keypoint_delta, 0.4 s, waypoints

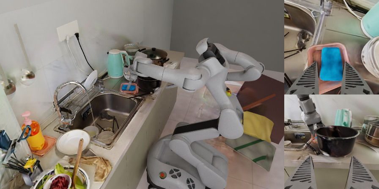R 222 925 1518, -87 38 33, 35 -1 94, 119. L -113 956 1530, -30 92 27, 22 -21 95, 81. Camera 1000, 0 56 83, 100 0 0

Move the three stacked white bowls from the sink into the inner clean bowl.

L495472473510492515490500513
